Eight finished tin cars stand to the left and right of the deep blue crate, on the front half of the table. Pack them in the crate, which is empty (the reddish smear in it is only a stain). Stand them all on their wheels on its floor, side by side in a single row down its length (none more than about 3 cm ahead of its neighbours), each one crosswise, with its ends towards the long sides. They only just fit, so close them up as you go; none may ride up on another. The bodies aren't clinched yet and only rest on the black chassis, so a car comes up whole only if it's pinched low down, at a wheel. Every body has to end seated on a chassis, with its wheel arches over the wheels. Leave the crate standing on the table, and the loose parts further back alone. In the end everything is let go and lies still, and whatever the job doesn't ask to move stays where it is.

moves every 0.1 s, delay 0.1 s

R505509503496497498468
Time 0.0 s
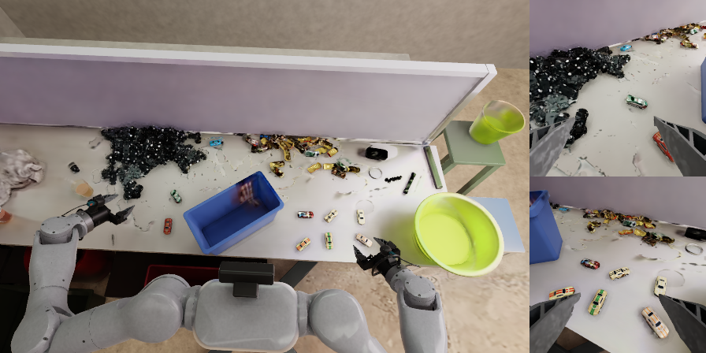C563 R592758313472559576594502533082e587688198 L370759352541560568586500448083e374695242

R509518505492495497468
R513527508485490493480
R516532510480486491500
R517532513477483487500
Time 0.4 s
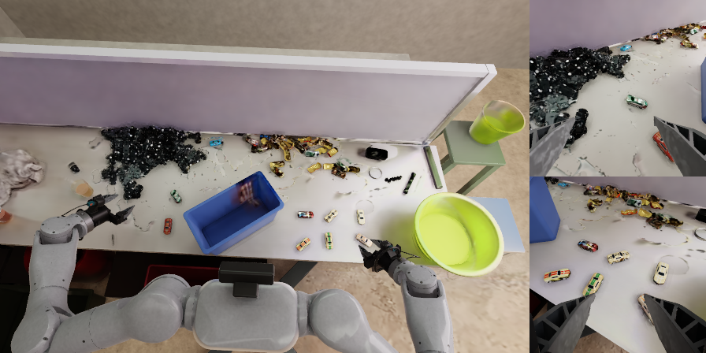C563 R597769314469575559590503544051e596687210 L370759352541560568586500448083e374695242

R517533513476482484500
R515532514476481483500
R515533513477481482500
R515533514480482482500
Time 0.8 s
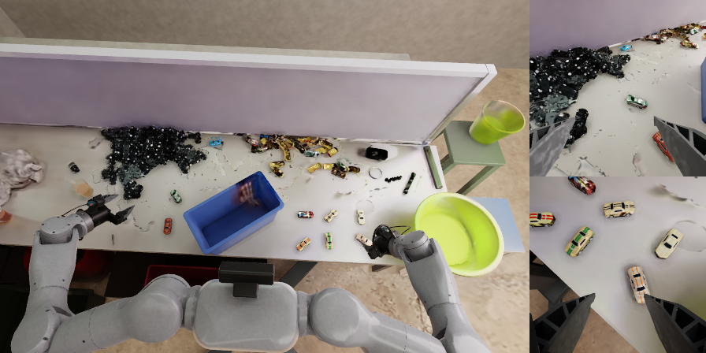C563 R606782317481596522577501564051e608684235 L370759352541560568586500448083e374695242

R514533514482483482500
R512529511487487486500
R508525509491491490500
R506515504496496495500
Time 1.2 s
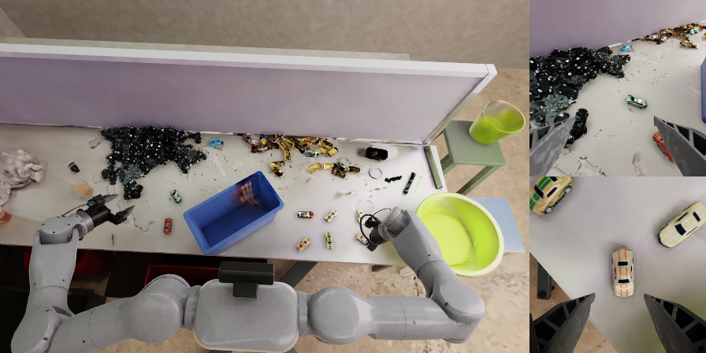C563 R612794322499600501565500576051e611684255 L370759352541560568586500448083e374695242

R501505502
R500501500
hold
hold
R501508498499498500500 L506508497497498502468
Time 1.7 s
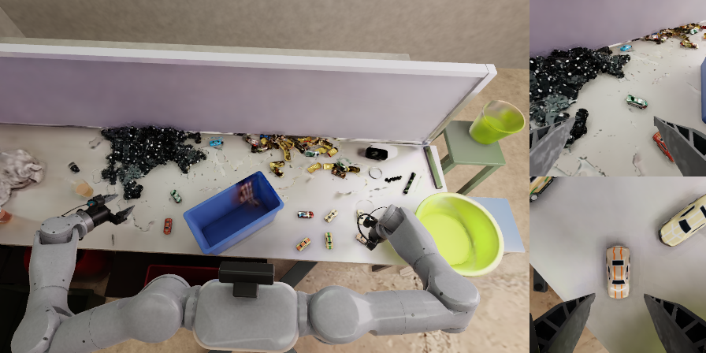C563 R612795322500600501563499577051e611685259 L370759352541560568586500448083e374695241

R502515497499496500500 L513516494493495504468
R501517497 L523525489486491507481
R500516498 L527530486481488509500
R500515498 L533531485477487509500
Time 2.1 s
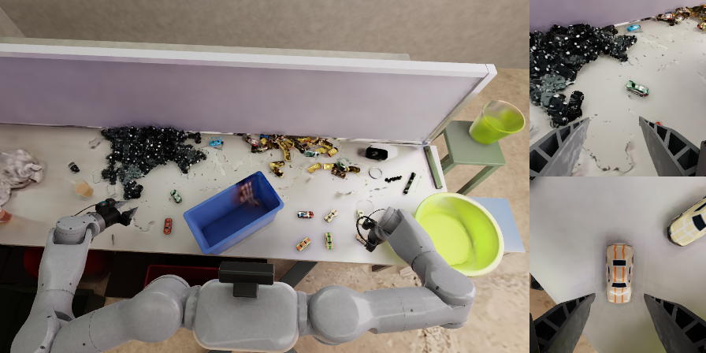C563 R612800322500600500561500579051e611686262 L374768350527574562591501459052e374695240

R500514498 L533532485474485508500
R500508499499499500460 L535532487472485507500
R500504500499499500460 L534531488472485506500
R500501500500500500463 L532530488474488505500
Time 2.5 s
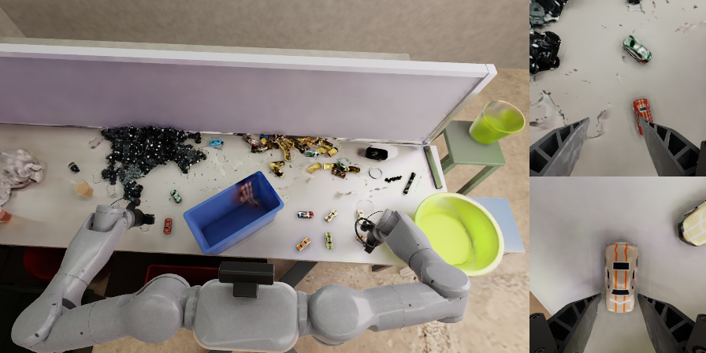C563 R612804321500600499560501580030e610687264 L388783343506595530599498486052e373689255

R500501500500500500472 L528532485473487505500e511436605
R500489500500500500472 L519530484477490505500e519449593
R499477500500500500472 L516530484481493505500e524471574
R486460506501497500490 L507518490490499504500
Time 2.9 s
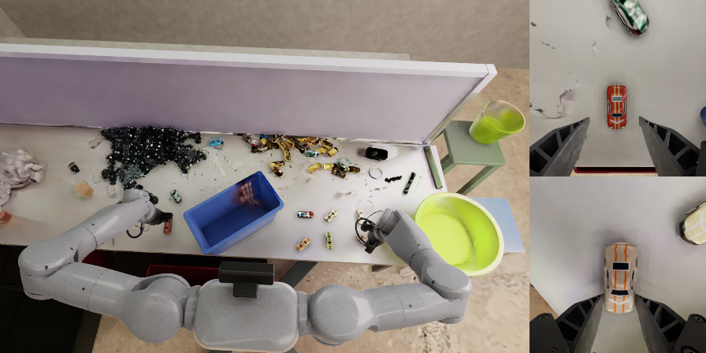C563 R612801320500600498560501580030e610686262 L399794338501600502600499502052e375676280

R472450511502494500490 L500506497
R458450517503486501490
R453454518502480501490
R449457518501475501490
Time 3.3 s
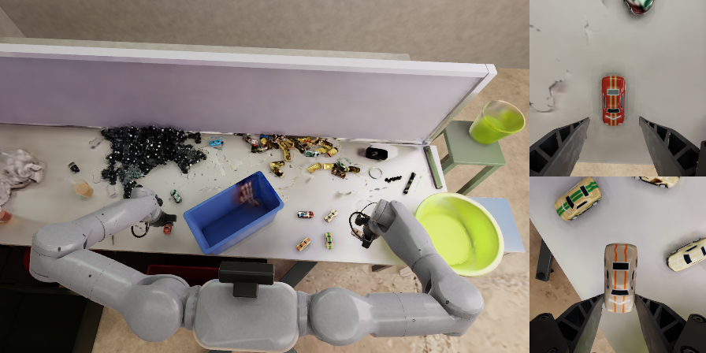C563 R598782324500600498545502589030e611683258 L399795337500600499600500501052e378674287

R448458519502473501490
R446460519502469501490
R445462519502467500490
R443464519502465500490
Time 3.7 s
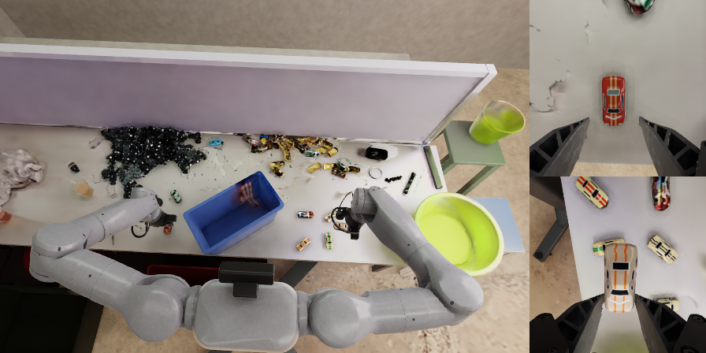C563 R580769329500600498510502599030e610682263 L399795337500600499600500501052e378674287

R442466519501464500490
R441470519501462500490 Le502495503
R439473519501461500490 Le502495503
R438477518501461500490
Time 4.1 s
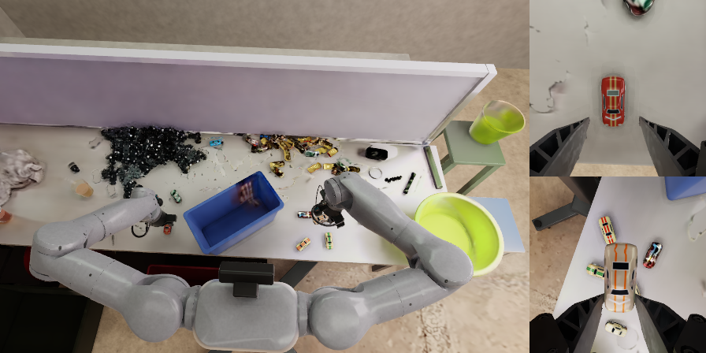C563 R554755337500600499453501588030e604675281 L399795337500600500600500501052e378674288

R437479519501460499490e466473551
R437483519501460499490e459470550
R438484520502461499490
R436489519501462499490
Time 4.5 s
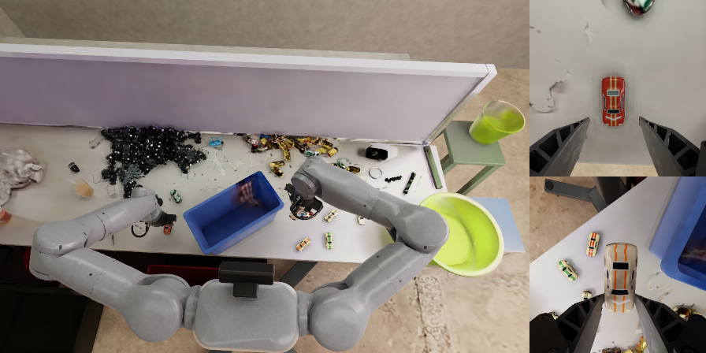C563 R530749344500600499413500549030e590668300 L398795337500600500600500501052e378673288

R434492518501462500490
R433497517500464500490e441484535
R434499517500466500490e438485530
R438504518501467498490
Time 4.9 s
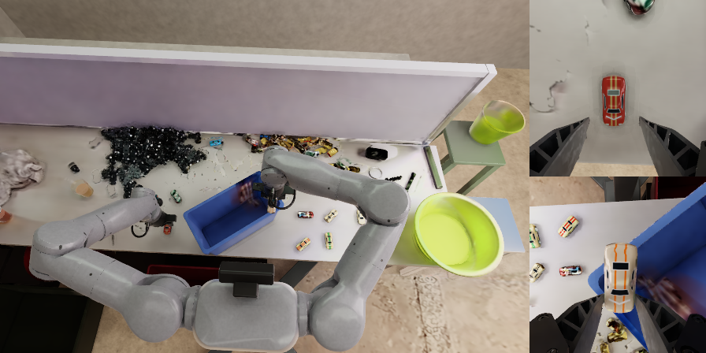C563 R504747351499600499400499500030e570664314 L399795337500600500600500501052e378673288

R437511517501469499490
R454535509500472500490
R472554503500475500490
R490566497498480500490
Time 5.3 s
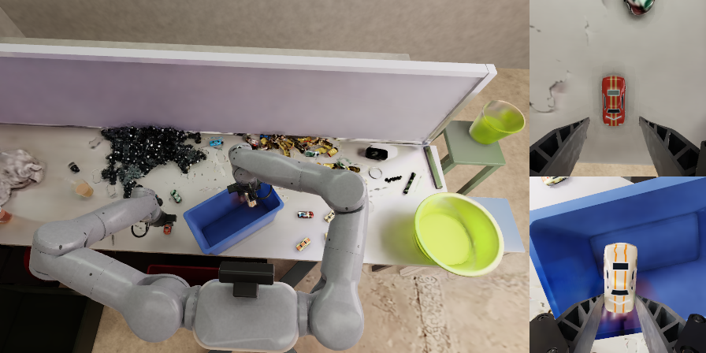C563 R486758357500600502409501459030e552671321 L399795337500600500600500501052e378673288

R496568495498484500490
R500569494498492500490e488539502
R499569493e484536500
R500553497
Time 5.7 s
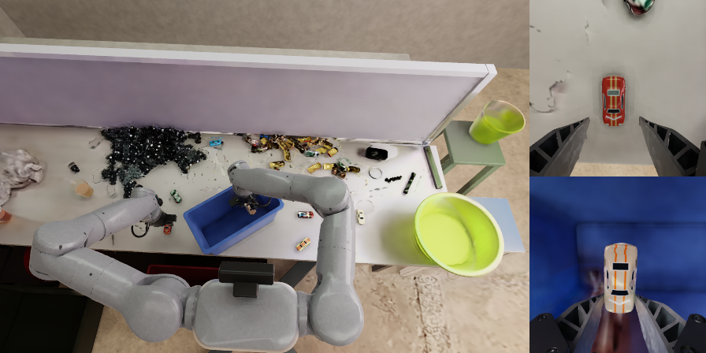C563 R485782357499600501416500446030e548685323 L399795337500600500600500501052e378673288

R499539496
R499519498
R500507498 Le502496503
Re496496501 Le502496503
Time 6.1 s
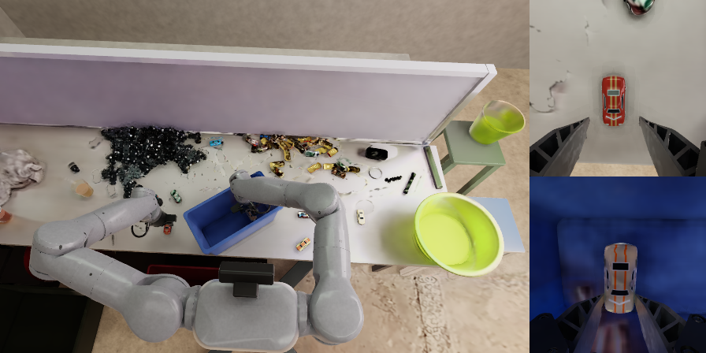C563 R486795356500600500416500446030e544693323 L399795337500600500600500501052e378673288

Re496496501
R500499502
hold
hold
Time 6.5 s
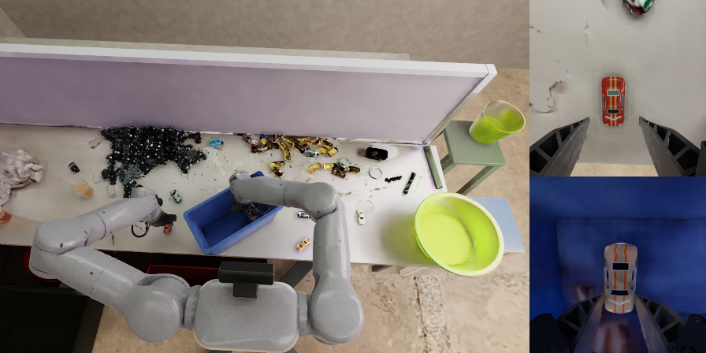C563 R485795356500600500416500446030e544692323 L399795337500600500600500501052e379673289

hold
R502508501500501500490 L499507498
R505517502499502500490 L499514497
R505521500 L498518495
R502520498 L499517497
R500512497499500499517e491500500 L500515499
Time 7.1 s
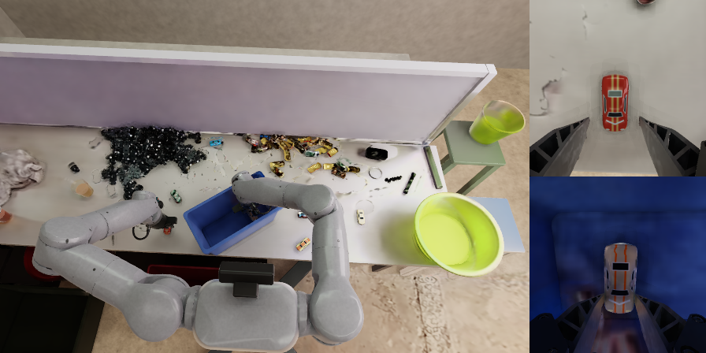C563 R487801357500600500415500448030e543695322 L398801336500600500600500502052e380674292

R500506497499500499517e492494501 L501513500
R500500501501500500515 L501508500501501500460
L501504499501500500460
R501489499 L501501499500500499463e506494508
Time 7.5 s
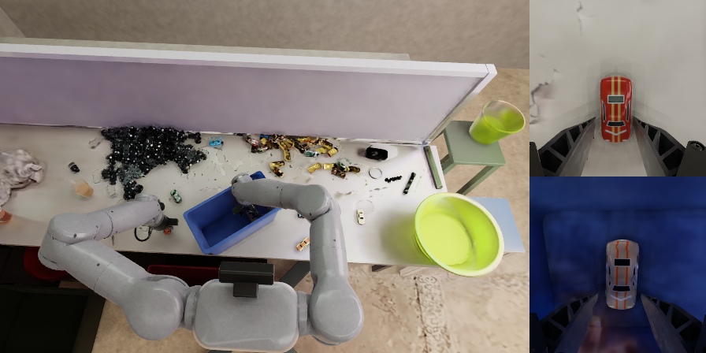C563 R486803357500600500414500448045e541693323 L398804336499600501600501501029e381675295

R501478499 L501501499500500499472e507493510
R500457501e506463504 L500489499500501500472
R500443501e507452503 L501476499500500500472
R502433506502499499505 L501458501500503500490
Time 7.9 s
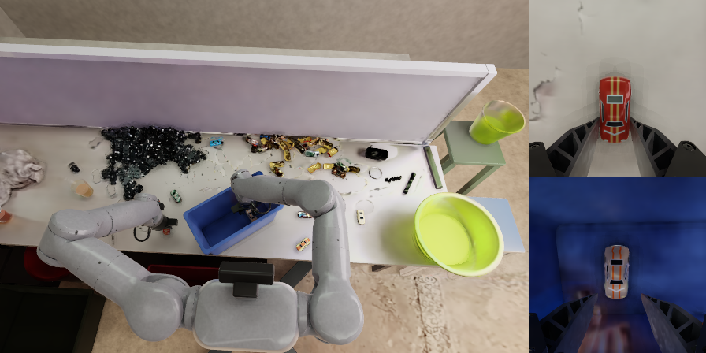C563 R486791355499600498414499449045e543686323 L398802336500600500600500501029e382672294

R502432504501499499505 L501447502500506499490
R505431504501502500500 L502444505502513499490
R510432504502504500500 L502445505502520499490
R527439504502505500500 L504446504502525498490
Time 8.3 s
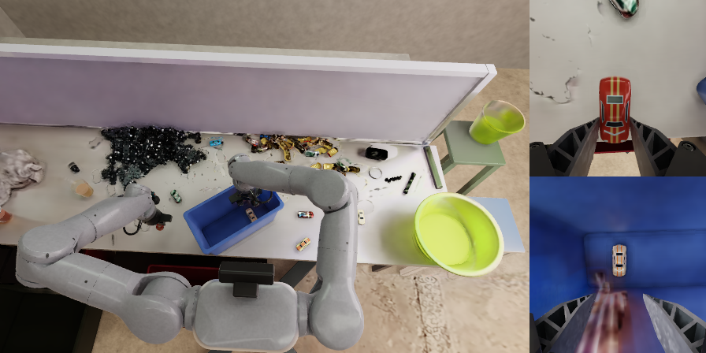C563 R488765355500600498413499450050e548667321 L397782335499600499599501485029e378665282

R540447503502505500500 L502446505502527499490e509461486
R556466502501507500500 L507447504502529499490e521443498
R564482501501508501500 L503445502501533503490
R570496500500509500500 L517454501500535502490
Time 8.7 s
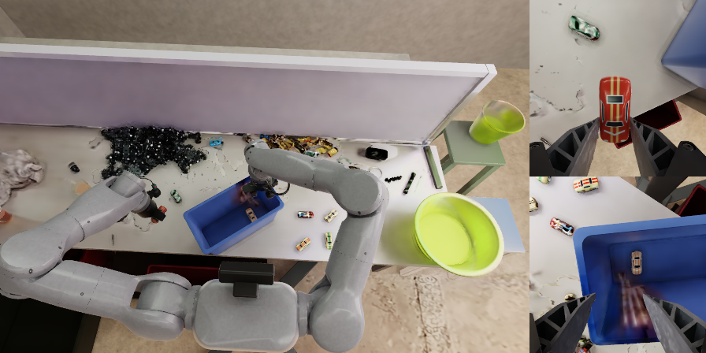C563 R504748356500600500410500457050e562654314 L400761336502600500584499446029e381651277

R569501498500509501500e549500474 L529460502501536501490e533456505
R567507497500509501500 L542474502500538501490e530467511
R567510497499510501500 L545484502500539502490
R565516497499510501500 L552495501499539500490
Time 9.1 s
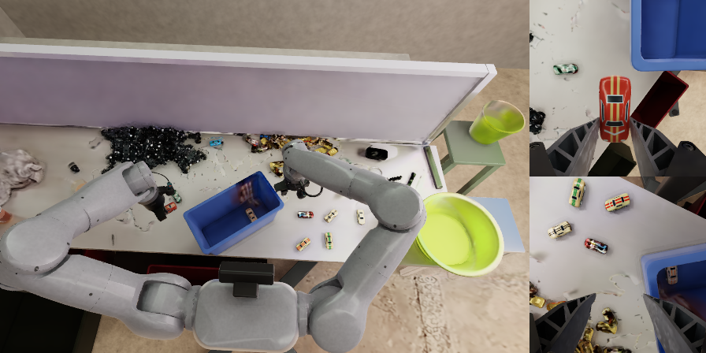C563 R531749356501600501405501467050e580655305 L413747337501600500545500411029e392636279

R564520497499510501500 L552499501500539500490
R562526494499510501500 L553501500500539501490
R562528495499510501500 L553501500499539501490
R560532494499510501500e520519481 L553502501499538501490
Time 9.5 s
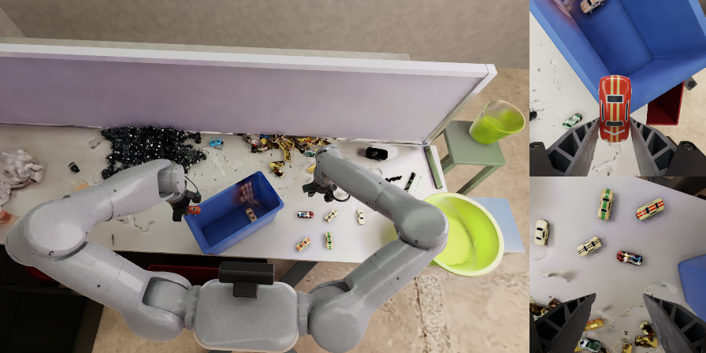C563 R560758356501600501402501480050e595664294 L437746339501600500483501401029e403632290

R559535495499510501500e515517485 L552503501499536501490
R557538496499510500500 L546516501499534500490
R556540495499509500500 L540528501500532500490e526514535
R553544494499508501500 L523543498499529501490
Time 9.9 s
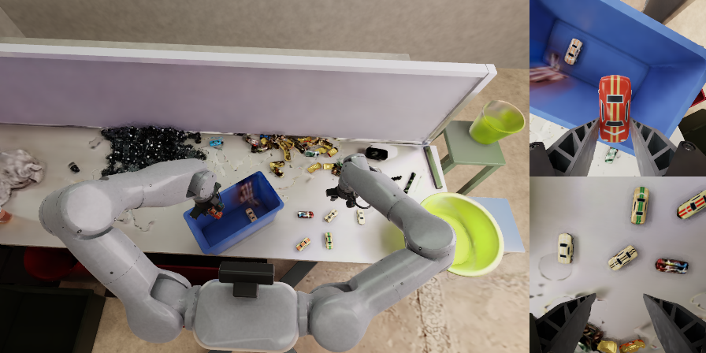C563 R583772356501600501400501492050e600671290 L455751340500600501438501421029e414634301

R551545495499508501500e498515506 L511550497499527500490
R550546495499508500500e493512513 L502554495498521501490
R550543496498506498500 L499555495498516501490
R537533496498503499500 L499561495499508501490
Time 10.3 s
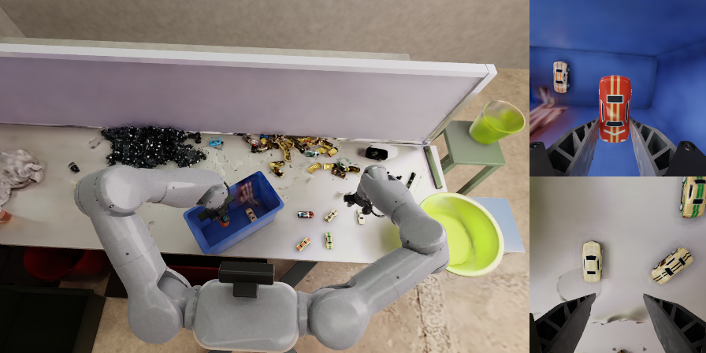C563 R601787355499600501400499501050e600677291 L459769340501600501418501443029e420642313

R526526496499502499500 L498566495
R513514498 L498554494e506544522
R504506498e494497508 L498540496e503534514
Re495494506 L501520498
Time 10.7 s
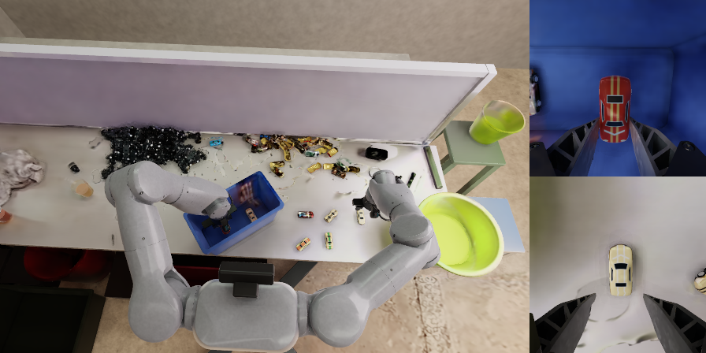C563 R609796354500600500400500504050e597682295 L458793339500600500416500446029e425658323

R500498501 L500507498
hold
hold
hold
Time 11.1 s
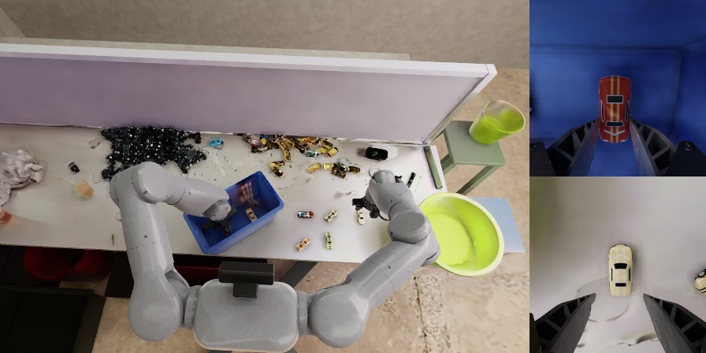C563 R610795355500600500400500504050e597681296 L458794339500600500416500446029e425661324

hold
hold
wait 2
R500508501500499501500 L497506497499501499490
R500515502500498501500 L494512494
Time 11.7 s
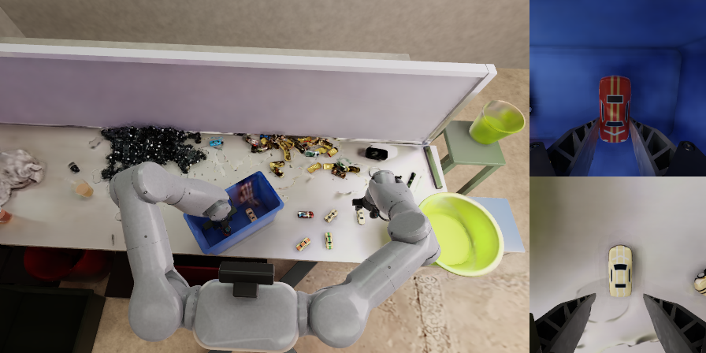C563 R609795355500600500400500503050e596681296 L458795339500600500415500447029e425661324

R501519500 L494515494
R500518499 L497514497
R499516499 L498513499
R500514500e491506510 L499513500e511507504
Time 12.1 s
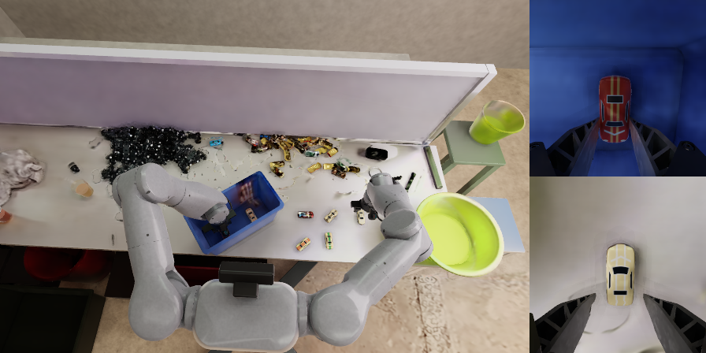C563 R609802355499600500400499502050e594685299 L457800337501600499415500447029e426665325

R500509500500499500460e492502509 L499509500500500501517e512503503
R502504499499499499460 L499504500500500501517
R500500500500500499464 L499501500500500500514
R500500500500500499472
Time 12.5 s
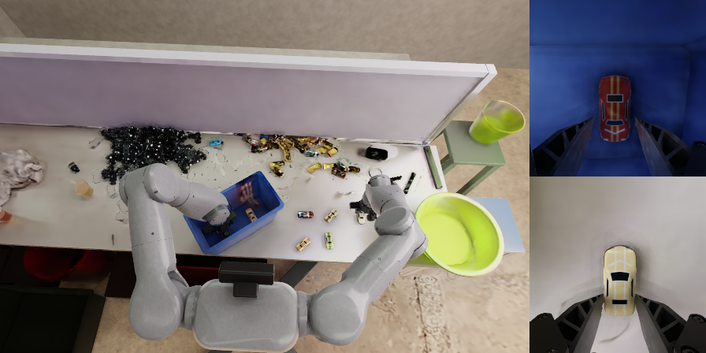C563 R609805355500600500400500502030e592686301 L457803337500600499415500447044e428665326

R500488500500500500472 L499487500
R501476501500500500472 L500475500
R486460501 L500453502
R471450500500498500490 L501438501
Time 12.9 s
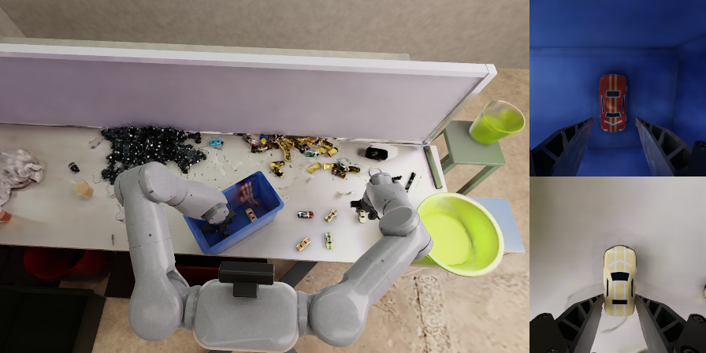C563 R608797354501600499400501502030e594679299 L456794336500600498415499448044e426657322

R454448502501496502490e504455488 L502428504502499499506
R448451502502495501490e497456493 L502427504502499499506
R445453501501493499490 L498427507
R443453502501492500490 L495428510
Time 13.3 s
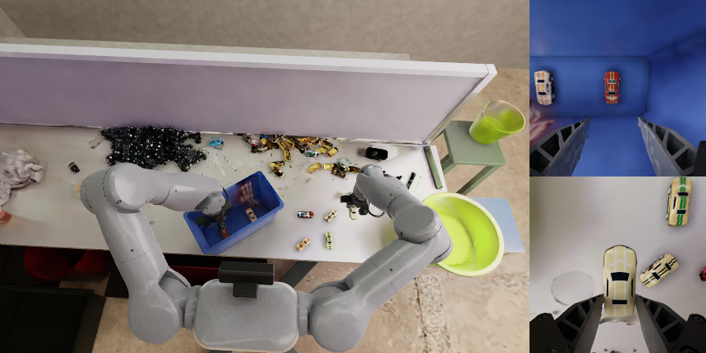C563 R591780353499600499400499498030e595666295 L456769336499600498415499447050e420641312

R442457501501491500490 L479441522502499500500
R441460501501491500490e477463506 L465454532503499500500
R438463500501491499490e470463510 L452482540503497500500e471508489
R440465500501490498490 L448505543502497500500e474520503
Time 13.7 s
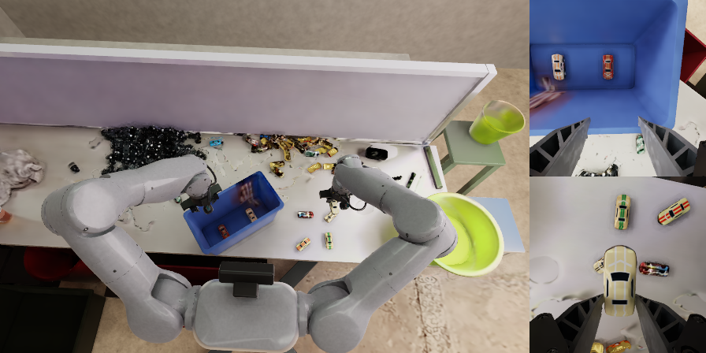C563 R564762353499600500401498487030e587652296 L443747348499600502415500447050e411633300

R437470499500489499490 L448526538
R436473499500490499490 L450536535501497500500
R434478499501490498490 L454545531
R434481499501489498490 L456549528
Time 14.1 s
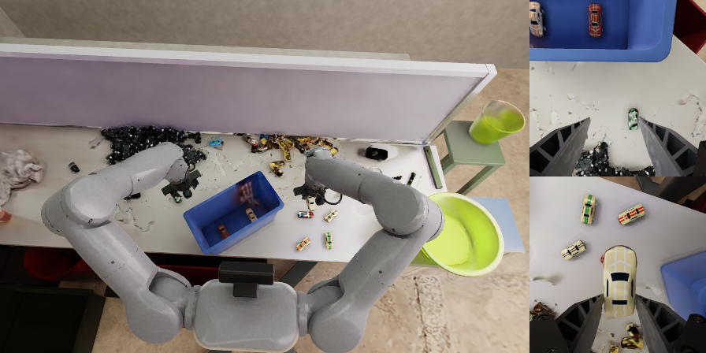C563 R538752353498600500403498475030e573642301 L423760363499600503416501445050e406645306

R433486498500489499490 L459554526500498501500
R432489498500490499490 L461557525500497502500
R431494498501490498490 L466558522
R431498498501490498490 L469558522
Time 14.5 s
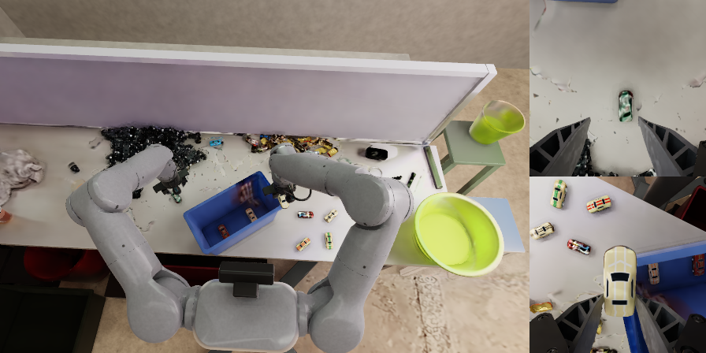C563 R511747352499600500407499463030e555638306 L408781375498600504418500443050e406661315

R432508497500491499490 L476546515
R433516497500492499490 L482534510
R444536496500492499490 L492517506
R454551496500493499490e465543523 L498506502
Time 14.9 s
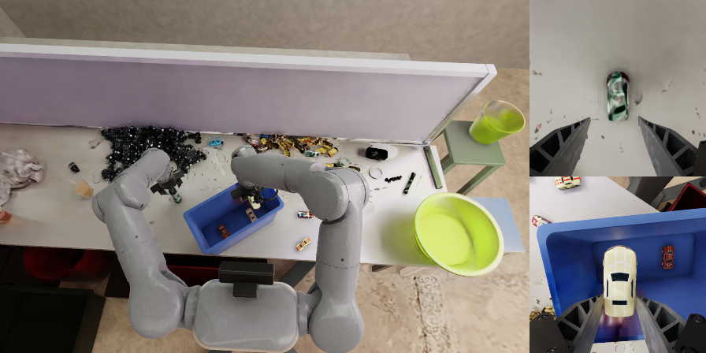C563 R488751352499600500411499454030e538642311 L401795379497600503418500443050e409675320

R474565494498495499490e478551524
R486571494498495500490 L502499501
R496572494
R498570494
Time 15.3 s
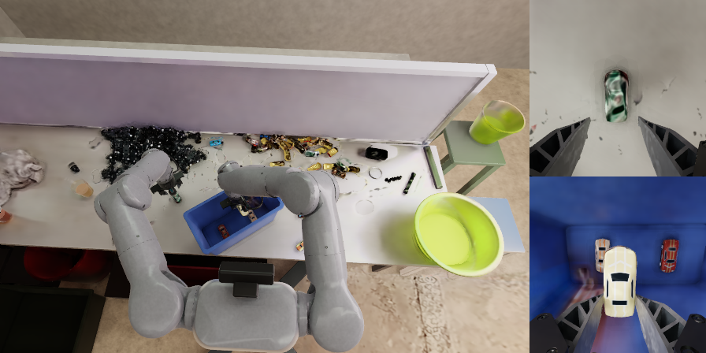C563 R478775352499600501415500448030e529660319 L400795379497600503418499443050e409677321

R500555495 Le507496503
R500540495e501538505 Le508496504
R499520497e504522503 L498500500
R499508496
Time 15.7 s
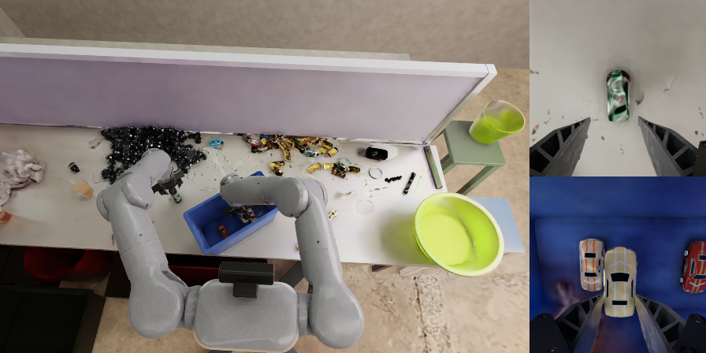C563 R478795351500600500415500447030e526676322 L401795380497600503418500443050e411676321

hold
hold
hold
hold
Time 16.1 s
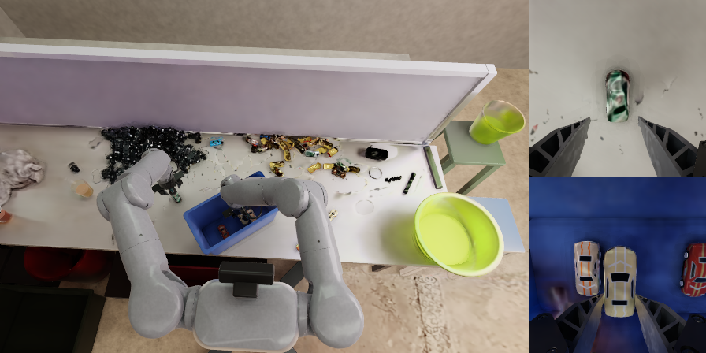C563 R478795351499600500415499447030e527677322 L401795379497600503418500443050e411676322

hold
hold
hold
R500508498500498500490 L499507499501500500500
R500517496500495500490 L498514498
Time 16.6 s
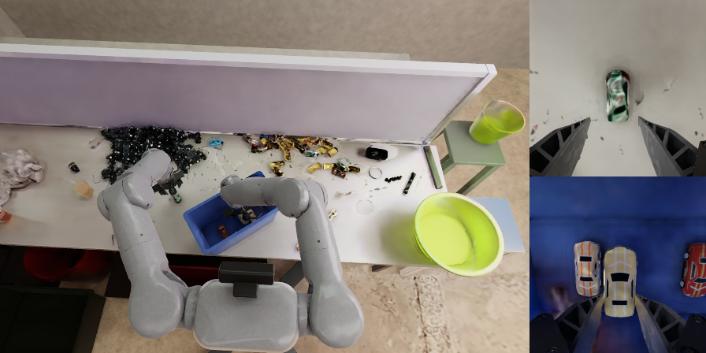C563 R478796351499600500416499446030e526678322 L401796380498600504418501443050e411677322

R503520496500494500490 L497518496
R505518497500495499490 L498517497501500501500
R510510503 L500515499
R512504505e512506502 L501513498
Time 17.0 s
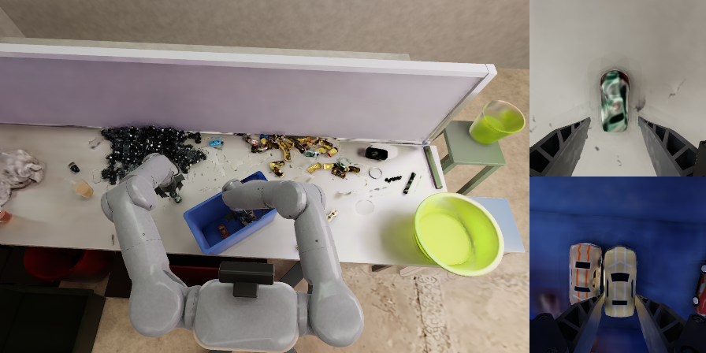C563 R480802350500600500419500441030e527682323 L400802379497600505418500443050e412681322

R514501509e515504503 L501508500500500500460
R514501508 L501504500500500500460e508503504
R513500508 L501501501500500500464e508500504
R514500508 L500501500500501500472
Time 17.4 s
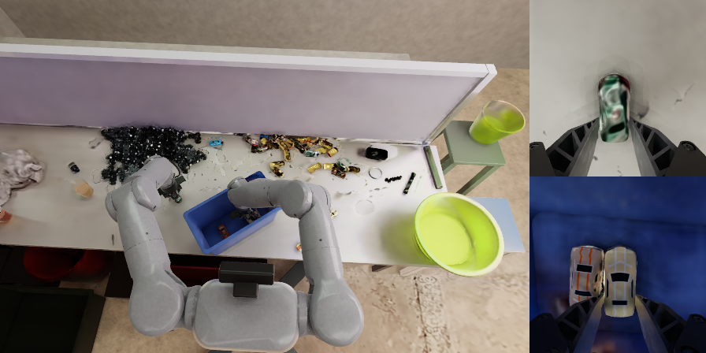C563 R485802353500600500419500441030e530683323 L400804379497600505418500443030e413682323

R506500504500504500490 L500490499500500500472
R498500500500508500490 L499480499499500500472
R495500499501506500490 L500469501
R495501499501503500490 L500466500
